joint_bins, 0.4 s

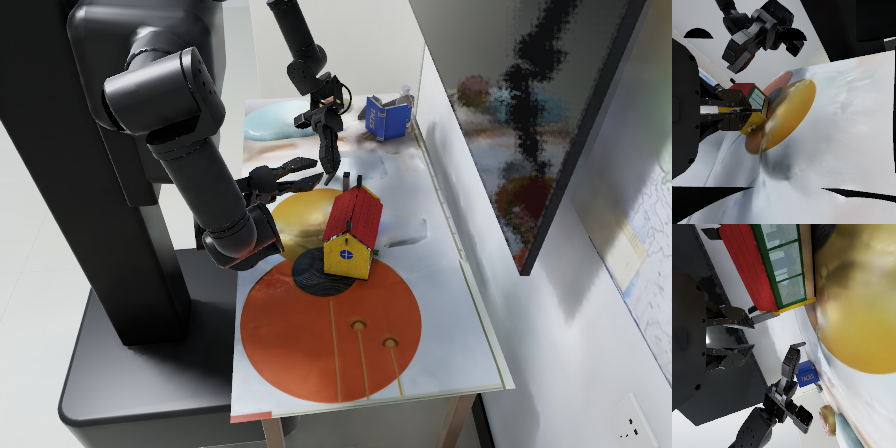R joints -20 -10 113 -72 153 51 78, 238 135 184, 92 39 -7, -35 87 34, 33. L joints -74 64 -137 -82 -97 13 50, 285 240 99, -1 -88 -47, 72 32 -62, 7. Camera 194 -895 1032, 7 70 -71, 100 -9 0

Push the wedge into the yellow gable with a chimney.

128 128 128 128 128 128 128 78 132 107 133 148 96 163 127 0
